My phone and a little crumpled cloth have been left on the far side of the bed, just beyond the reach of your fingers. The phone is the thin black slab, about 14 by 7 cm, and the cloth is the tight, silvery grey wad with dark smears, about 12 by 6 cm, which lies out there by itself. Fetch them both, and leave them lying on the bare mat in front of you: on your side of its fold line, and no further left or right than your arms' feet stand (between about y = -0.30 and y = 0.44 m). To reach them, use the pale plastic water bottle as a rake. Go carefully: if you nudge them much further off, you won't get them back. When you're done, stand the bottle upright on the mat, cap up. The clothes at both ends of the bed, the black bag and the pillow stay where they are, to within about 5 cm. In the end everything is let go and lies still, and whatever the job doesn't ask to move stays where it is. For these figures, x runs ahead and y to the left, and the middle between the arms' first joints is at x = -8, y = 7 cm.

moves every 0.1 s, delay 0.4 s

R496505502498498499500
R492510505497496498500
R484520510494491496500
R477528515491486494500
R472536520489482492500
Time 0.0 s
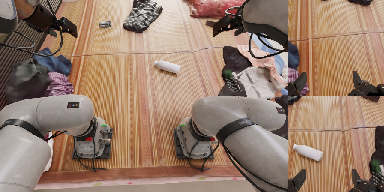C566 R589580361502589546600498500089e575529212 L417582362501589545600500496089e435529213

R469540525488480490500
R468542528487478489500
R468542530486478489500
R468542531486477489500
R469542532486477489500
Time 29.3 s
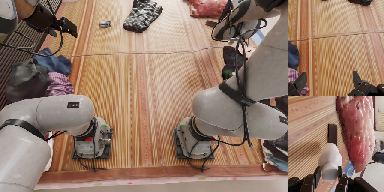C566 R655618456532561573525421555038e596525328 L417582362501589545600500496089e435529213

R527501564
R524502558
R521503552
R515504541
R511504533498500500490
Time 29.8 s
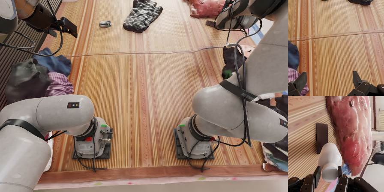C566 R662616474532562572525421556038e602535334 L417582362501589545600500496089e435529213

R506505522
R503504514
R500505508
R499505505
R497506503
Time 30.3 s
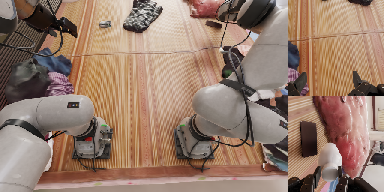C566 R669615488532562572525421556038e606549341 L417582362501589545600500496089e435529213

R497506502
R496505501
R497503501
R498501500
R498500500
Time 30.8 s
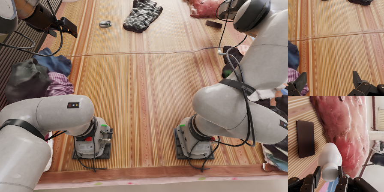C566 R670615491532562572525421556038e607553342 L417582362501589545600500496089e435529213

hold
hold
hold
hold
hold
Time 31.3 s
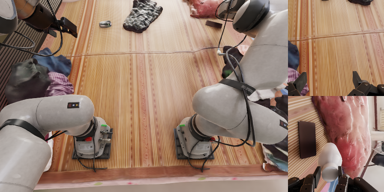C566 R670616492531563571525422558038e607554343 L417582362501589545600500496089e435529213

hold
R497504503
R492508508500499499490
R485512514
R482515518501498500490
R487512515
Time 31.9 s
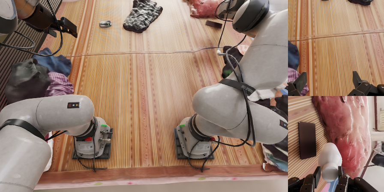C566 R669616492531563571525422558038e607554343 L417582362501589545600500496089e435529213

R491512513
R495512511502500500490
R498509508
R500510506
R501510505
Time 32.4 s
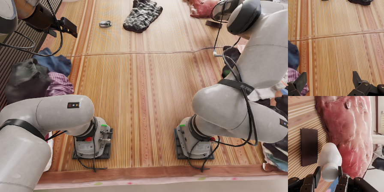C566 R663620496530563571523423559038e605557345 L417582362501589545600500496089e435529213

R502508504
R502508504
R502508503
R501506503
R501506503
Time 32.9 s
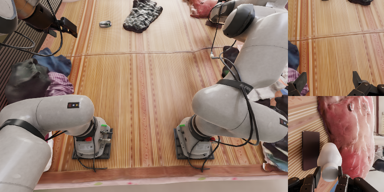C566 R662625497530563571522423560038e604561346 L417582362501589545600500496089e435529213

R501507503
R501507502
R501506502
R501505502
R500504501
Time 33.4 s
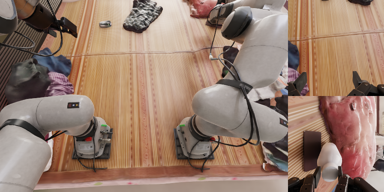C566 R662627498530563571522423560038e604563347 L417582362501589545600500496089e435529213

R500504501
R500504501
R500504501
R500502501
hold
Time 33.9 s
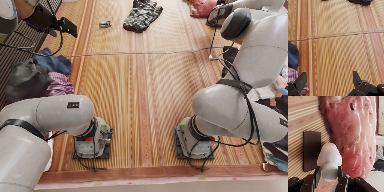C566 R662628498530563572522422559038e604564347 L417582362501589545600500496089e435529213

hold
hold
hold
R499498497499500500490
R498497493498499501490
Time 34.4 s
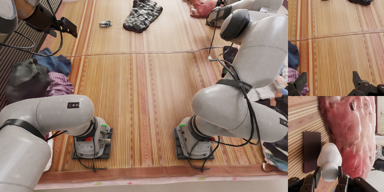C566 R662629498530562572523422558038e604565347 L417582362501589545600500496089e435529213

R496496490497499501490
R495495486496499502490
R493493481494499502490
R491492477493499503490
R489491473491499503490
R488491470490499504490
R487492467489499504490
R486493466489499505490
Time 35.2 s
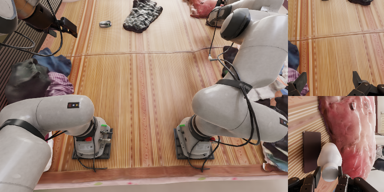C566 R662628498530562572523422558038e604563347 L417582362501589545600500496089e435529213

R485494465488499505490
R484495464488499505490
R485497468490498504490
R485498469490498504490
R486499471491498504490
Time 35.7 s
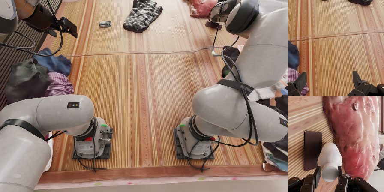C566 R660625493529567568525426562038e603555345 L417582362501589545600500496089e435529213

R486500471491498504490
R486500473491498504490
R486501473491497504490
R486501473491497504490
R486501473491497503490
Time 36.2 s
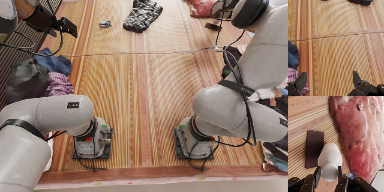C566 R659623488528572563528431567037e602548342 L417582362501589545600500496089e435529213

R487501474492497503490
R487502477492497503490
R488503479493496502490
R489503481494496502490
R490503482494496502490
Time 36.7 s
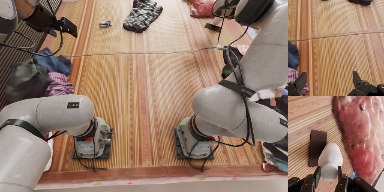C566 R657622485527575560530434569037e602544340 L417582362501589545600500496089e435529213

R490503483495496502490
R491504484495497501490
R493504488496498501490
R495505492
R497505496
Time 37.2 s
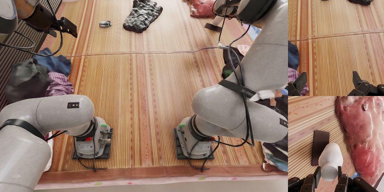C566 R657621483525577559530436571037e601542339 L417582362501589545600500496089e435529213

R500505498
R501505500
R502505501
R502505501
R502505501
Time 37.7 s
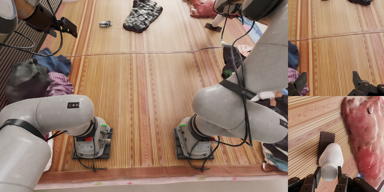C566 R654621479523579556529439574037e601539337 L417582362501589545600500496089e435529213

R501505501
R501505501
R501504501
R501504501
R501504501
R501496499
R500488498499500500490
R499479493497500501490
R498469488495500502490
R496465478490500504490
R495462470486500505490
R494464463483500506490
R495466460482500506490
R496468462483500506490
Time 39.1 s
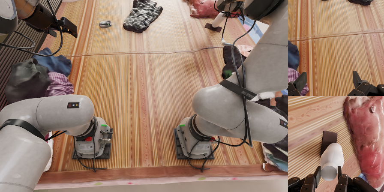C566 R654620476522582553531443576036e601537336 L417582362501589545600500496089e435529213

R497469468485500505490
R499471477489499504490
R500474484492499503490
R500477489493500503490
R501479492494500502490
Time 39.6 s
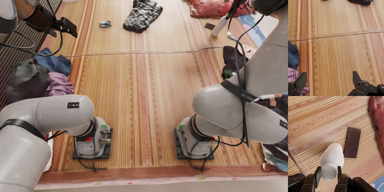C566 R651617460513595528536469588036e600531332 L417582362501589545600500496089e435529213

R502479498496500501490
R504482503498500501490
R504485505498500501490
R504487506498500501490
R505487508
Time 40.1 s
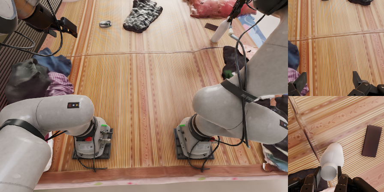C566 R649615449507599511537487592036e600531331 L417582362501589545600500496089e435529213

R505487509500500500490
R504487509499500500490
R505485510
R505484512
R506483513503500498490
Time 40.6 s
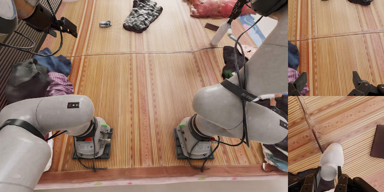C566 R648617446504600504537495593036e601533333 L417582362501589545600500496089e435529213

R505482513504500497490
R505482512504500497490
R505482512504500497490
R505484510503501498490
R503489507
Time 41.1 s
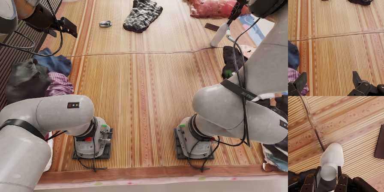C566 R648618445502600501537499593036e602535334 L417582362501589545600500496089e435529213

R502495503
hold
R501503499
R501503499
R501502499
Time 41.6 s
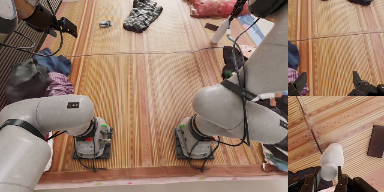C566 R649613448503600504537495593036e602535334 L417582362501589545600500496089e435529213

hold
hold
R501498499
hold
hold
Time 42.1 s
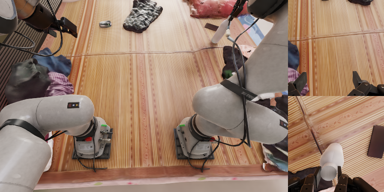C566 R649613448503600504537495593036e602535334 L417582362501589545600500496089e435529213

hold
hold
R503502501499499501490
R506504503497499503490
R509506505497499505490
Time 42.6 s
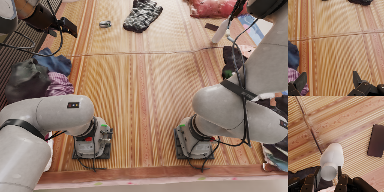C566 R649613448504600504538495592036e602536335 L417582362501589545600500496089e435529213

R510508508497499506490
R510510511498498506490
R508509511500498506490
R506509510501497505490
R504510508502497504490
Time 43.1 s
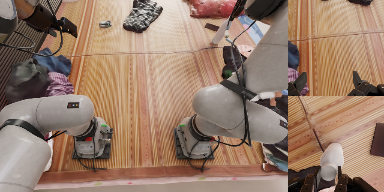C566 R650613447502600500539499592036e603539337 L417582362501589545600500496089e435529213

R502508506502497504490
R501505504502497504490
R500502503502497504490
R500501502502497504490
R500500501502497504490
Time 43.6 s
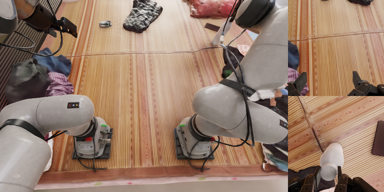C566 R653617449500600497540503592036e605549341 L417582362501589545600500496089e435529213

R500501501502497504490
R500501500501498503490
hold
hold
R499501502
